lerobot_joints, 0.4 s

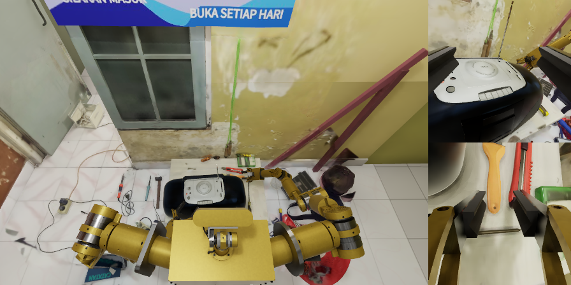R joints -65 74 82 -35 56 40 -110, 583 -213 223, 36 42 -83, 93 -6 37, 33. L joints 84 65 15 -109 -97 -88 68, 268 143 497, 86 -50 -13, -45 -85 28, 87. Camera -183 32 1787, 56 -1 -83, -1 -100 1
{"right_j1.pos": -65.2, "right_j2.pos": 73.5, "right_j3.pos": 81.9, "right_j4.pos": -34.8, "right_j5.pos": 55.8, "right_j6.pos": 40.4, "right_j7.pos": -109.6, "right_grip.pos": 37, "left_j1.pos": 84.5, "left_j2.pos": 65.1, "left_j3.pos": 15.2, "left_j4.pos": -108.5, "left_j5.pos": -97.3, "left_j6.pos": -88.2, "left_j7.pos": 68.2, "left_grip.pos": 95}

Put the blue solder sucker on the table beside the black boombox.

{"right_j1.pos": -68.7, "right_j2.pos": 69.6, "right_j3.pos": 79.6, "right_j4.pos": -45.6, "right_j5.pos": 53.7, "right_j6.pos": 44.8, "right_j7.pos": -101.3, "right_grip.pos": 38, "left_j1.pos": 84.5, "left_j2.pos": 65.1, "left_j3.pos": 15.2, "left_j4.pos": -108.5, "left_j5.pos": -97.3, "left_j6.pos": -88.2, "left_j7.pos": 68.2, "left_grip.pos": 97}
